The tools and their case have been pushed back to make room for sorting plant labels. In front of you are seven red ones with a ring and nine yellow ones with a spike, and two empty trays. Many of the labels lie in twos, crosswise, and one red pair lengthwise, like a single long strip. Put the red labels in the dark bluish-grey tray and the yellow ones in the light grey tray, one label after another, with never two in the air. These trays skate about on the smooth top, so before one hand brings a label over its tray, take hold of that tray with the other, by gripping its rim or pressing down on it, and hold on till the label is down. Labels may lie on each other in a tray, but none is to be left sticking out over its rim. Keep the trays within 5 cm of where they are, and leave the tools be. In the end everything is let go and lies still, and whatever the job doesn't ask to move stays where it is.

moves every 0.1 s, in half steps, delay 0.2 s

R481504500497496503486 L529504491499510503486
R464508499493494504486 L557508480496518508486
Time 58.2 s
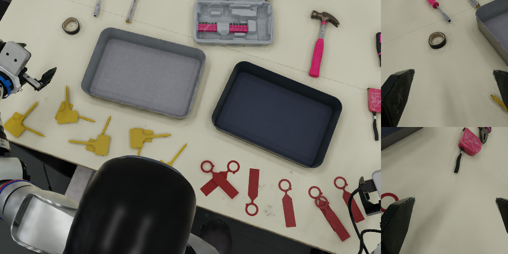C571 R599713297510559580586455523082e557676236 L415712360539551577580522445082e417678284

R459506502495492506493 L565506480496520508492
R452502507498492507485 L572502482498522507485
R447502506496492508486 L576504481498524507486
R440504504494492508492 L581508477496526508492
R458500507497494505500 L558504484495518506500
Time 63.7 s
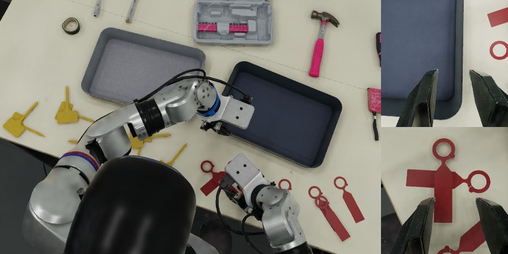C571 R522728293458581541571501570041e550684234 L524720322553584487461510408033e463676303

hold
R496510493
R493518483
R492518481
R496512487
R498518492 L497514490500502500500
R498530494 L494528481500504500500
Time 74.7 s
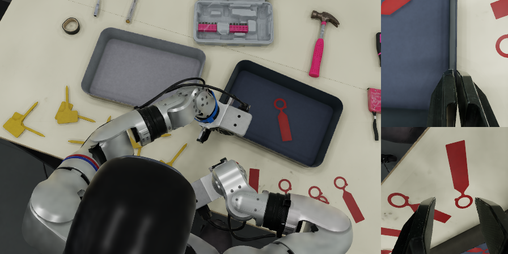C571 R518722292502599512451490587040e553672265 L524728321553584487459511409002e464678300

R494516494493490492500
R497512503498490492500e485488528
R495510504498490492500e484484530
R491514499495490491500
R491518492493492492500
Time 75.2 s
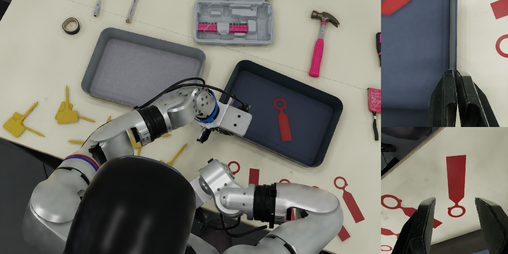C571 R513725292506599511439495579040e550671272 L524728321553584487459511409002e464678300

R491514499496490493500
R494510502496492493500e482490522
R498508501496496495500e489488518
R503506497
R505506496
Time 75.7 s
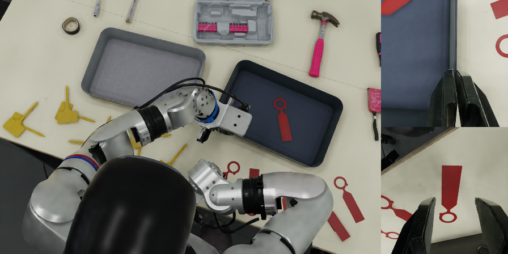C571 R510726292510599510431500573040e546669277 L524728321553584487459511409002e464678300

R503504501
R503502501
hold
hold
hold
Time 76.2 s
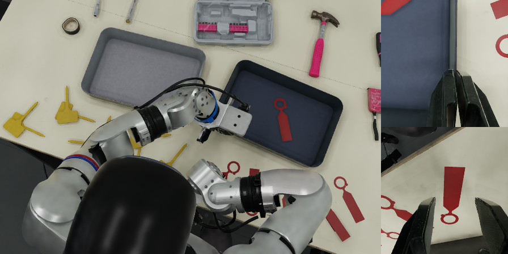C571 R511727291511599508432501573040e545669278 L524728321553584487459511409002e464678300

R497524499
R494548495500504500500
R499548496
R504534501
R504514505502498499460
R501510502502498499460
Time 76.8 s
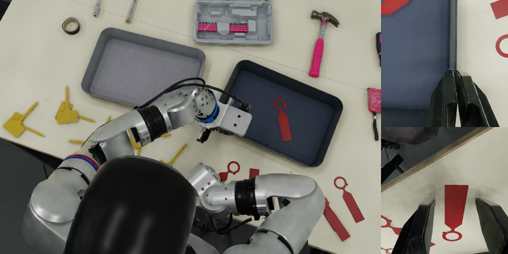C571 R510733290511599506434502575040e543672277 L524728321553584487459511409002e464678300

R506508494497500499475
R508508491497500497479
R508508491497500497479
R508508491497500497479
R508492491
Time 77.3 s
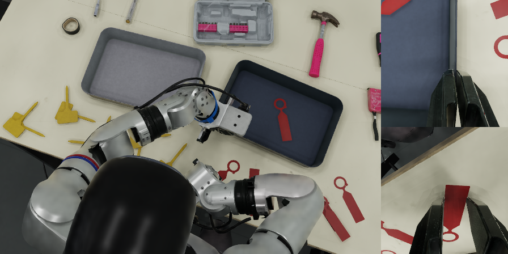C571 R509734292509599509433500575022e543672277 L524728321553584487459511409002e464678300

R508478491
R506454492
R496438495
R495454497e503464516
R496478495e500478513
R500496494
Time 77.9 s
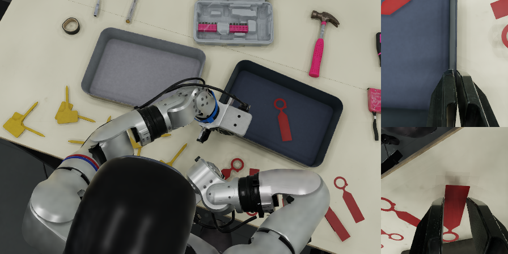C571 R511726291511599508433501574022e544669278 L524728321553584487459511409002e464678300

R500502494
hold
hold
hold
hold
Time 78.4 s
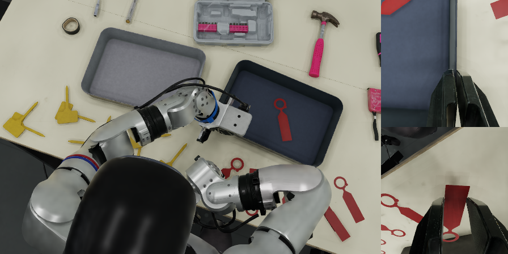C571 R511725291511599508434502575022e544666280 L524728321553584487459511409002e464678300

hold
R514470498
R527442498
R544422499
R551422501
R557436509e553424448
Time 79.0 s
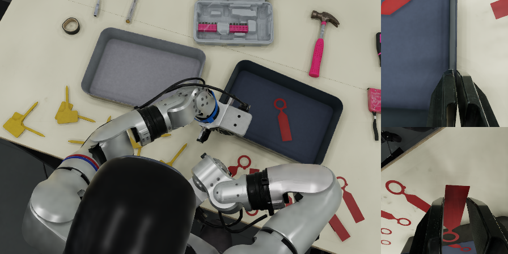C571 R515719291512599509434501575022e548661278 L524728321553584487459511409002e464678300

R555450514497494503490e540432446
R544468514497496505490
R550480520
R558482532
R561482535
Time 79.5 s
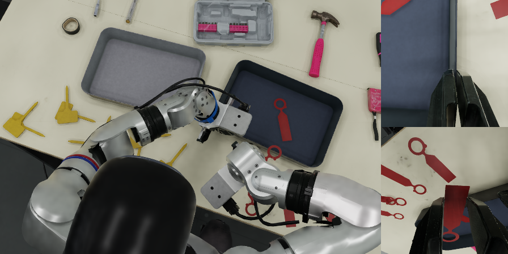C571 R528707294511599508434502575022e558647267 L524728321553584487459511409002e464678300

R561488540
R564494543
R564496543
R565504547
R566512551
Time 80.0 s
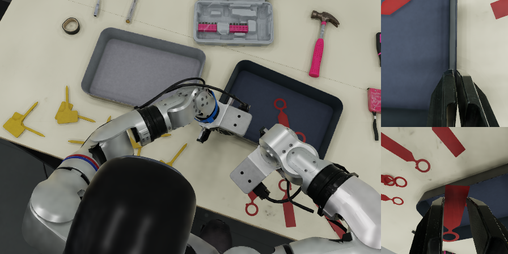C571 R541705301511599507433502574022e560644262 L524728321553584487459511409002e464678300

R560514544
R554530540
R550546541
R542540533
R535546527501504496490
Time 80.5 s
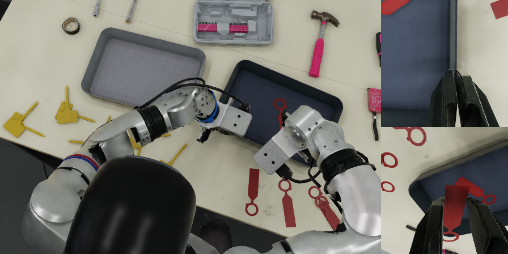C571 R551710310509599507432501574022e559646266 L524728321553584487459511409002e464678300

R526554523
R520560523
R524548518503506497490
R521538512503506497490
R517530507503506497490
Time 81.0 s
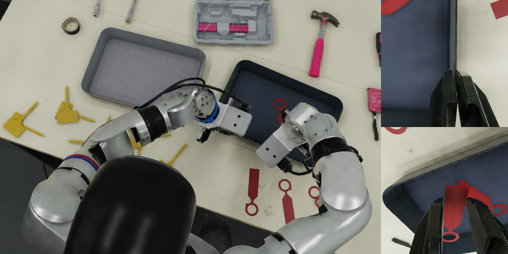C571 R554722316509599507432501573022e554654273 L524728321553584487459511409002e464678300

R514524506
R514520506
R514516506
R516516504
R515514502
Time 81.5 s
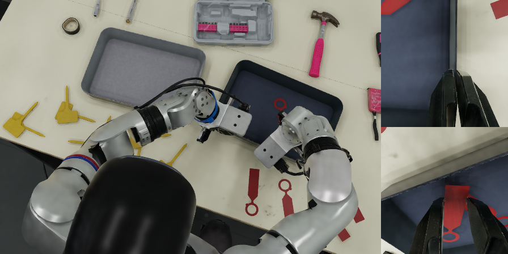C571 R554729317508599508432500574022e552659276 L524728321553584487459511409002e464678300

R515514502
R515512502
R515506502499502496515
R516502499499502496515
R514502498499502496511
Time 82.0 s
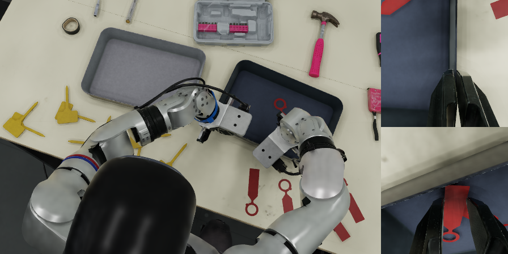C571 R554732318508599508432500574023e550661277 L524728321553584487459511409002e464678300

R514500498
R514498498
R514498498
R510498499
R508498500
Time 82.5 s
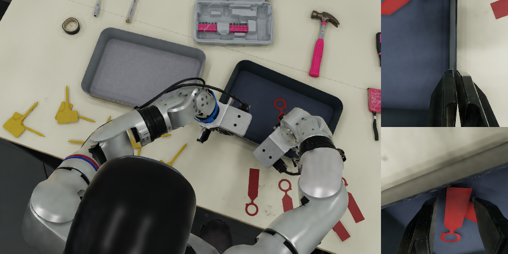C571 R554733318509599508432500573035e549662277 L524728321553584487459511409002e464678300

R504500501
hold
hold
hold
hold
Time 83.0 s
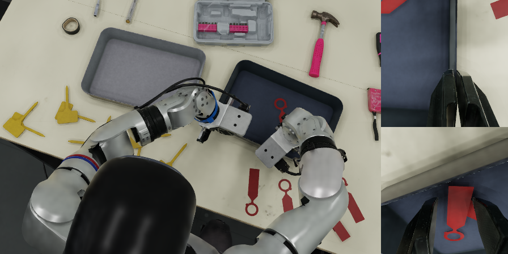C571 R556733318510599508433501574035e550661277 L524728321553584487459511409002e464678300

R501482497501510504500
R506462494505522509500
R501456496509532514500
R488460502512536519500
R486464502510540520505
R489466499510542520505
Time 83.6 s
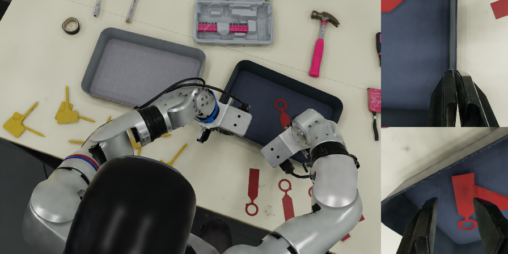C571 R559728316508599508443498582035e554658273 L524728321553584487459511409002e464678300

R490468495510542520500
R489468493511542522500
R486468490511540522500
R484470488511540522500
R481474485510540520500
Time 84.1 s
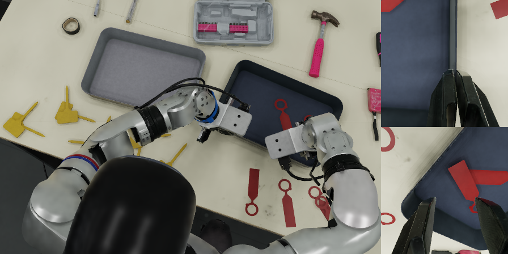C571 R560721313500599514473487595040e559654266 L524728321553584487459511409002e464678300

R478476484510542520500
R476480482512542519500
R474484483512542519500
R471488482510540520500
R473488481510540520500
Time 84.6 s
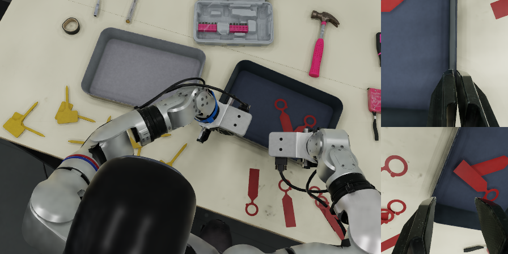C571 R558717308494598521506480598040e562651258 L524728321553584487459511409002e464678300

R473492479512542519500
R471494482512542519500
R469496482510540520500
R471496482510540518500
R471500482510542518500
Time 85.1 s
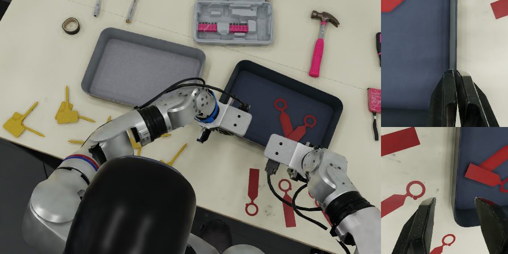C571 R553716302491595530540476589040e563650251 L524728321553584487459511409002e464678300

R469502482510542518500e501510477
R469502482510542518500e502512479
R471498488512540517500
R470496492514540517500
R471504488512540517500
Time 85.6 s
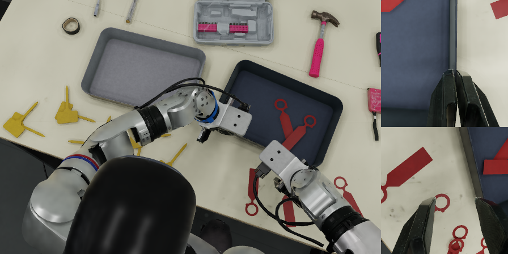C571 R548719297491592538569478569040e564651247 L524728321553584487459511409002e464678300

R469506489510540518500
R470506490512540517500
R468510491510540518500
R465512490510540520500
R467512494510540520500
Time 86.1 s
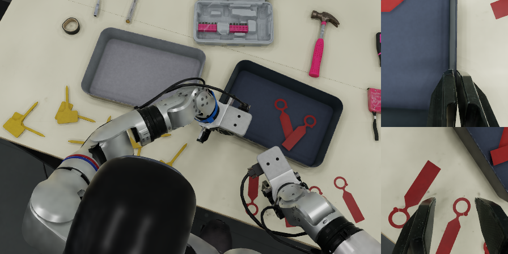C571 R543721294495588547588482543040e564654244 L524728321553584487459511409002e464678300

R469512493512542519500
R478506496508526512500
R480504498507524510500
R482508495505524511500
R477512493504524513500
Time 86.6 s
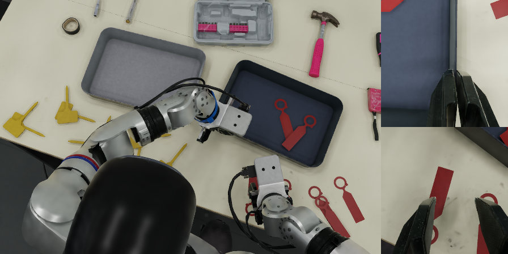C571 R538725292499585553598490518040e563659242 L524728321553584487459511409002e464678300

R484506495503516510500
R486504494503514510500
R487508491503516510500
R482512491504520511500
R484510495503520510500
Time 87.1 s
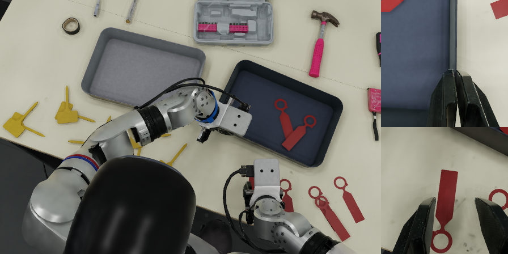C571 R536726292503583556600494503040e562663241 L524728321553584487459511409002e464678300

R490506495502514506500
R494502494501506504500
R494500494
R492500494
R492500494
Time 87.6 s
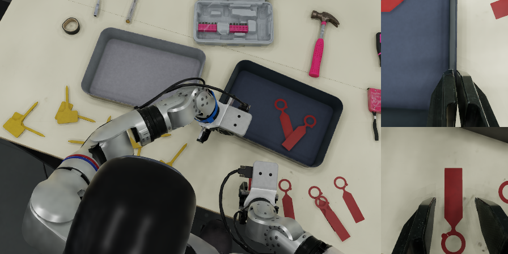C571 R534728292506582558600499491040e561667241 L524728321553584487459511409002e464678300

R492500494
R492498496
R493498498
hold
hold
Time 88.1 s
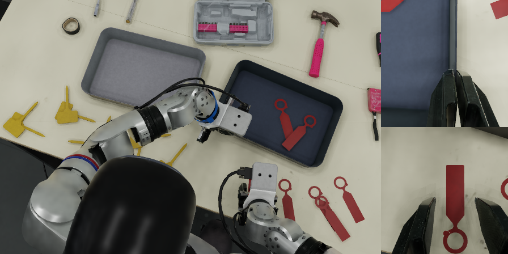C571 R534728291505582557600500491040e561667240 L524728321553584487459511409002e464678300

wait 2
R505520503
R508540506
R511542503
R510534499
R508518498497500499460
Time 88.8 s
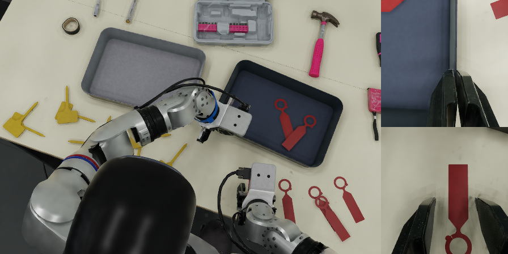C571 R533732292504581558600501491040e560669240 L524728321553584487459511409002e464678300

R504510499497500499460
R500508492496498501475
R500508492496498501477
R500508492496498501477
R500510492496498499477
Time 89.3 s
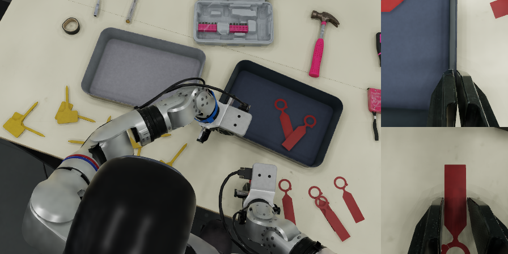C571 R535734293506581559600500490024e560671240 L524728321553584487459511409002e464678300

R500492492
R500476492
R501452504
R503432524
R503450522
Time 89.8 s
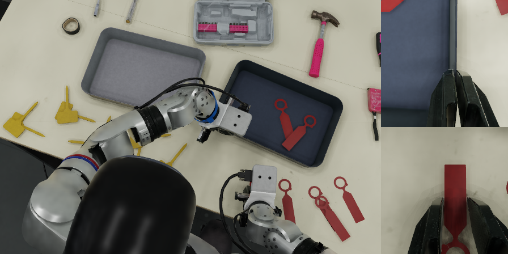C571 R535732291505582557600499492024e560669240 L524728321553584487459511409002e464678300

R499476509
R499490504
R502492506
R502492508
R502492508
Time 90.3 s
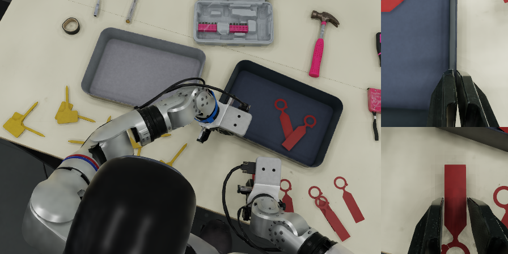C571 R535726293504582557600500492024e562665241 L524728321553584487459511409002e464678300

R502494506
R501496504
R501498504
R501498502
R526482509
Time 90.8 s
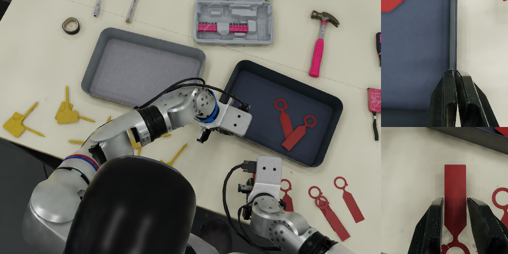C571 R535725294505582557600500492024e562664241 L524728321553584487459511409002e464678300

R550468512500496500490
R562464525499494503490
R561472534499492503490
R550480533499494503490
R548488540
R546490555498496501490
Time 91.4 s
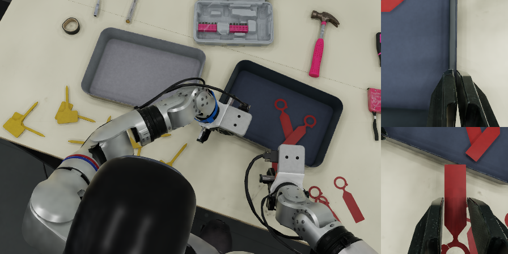C571 R546718299503581558600500496024e563655242 L524728321553584487459511409002e464678300

R544492553
R540498555497496499490
R535502565497496499490
R532502563
R525514559497498497490
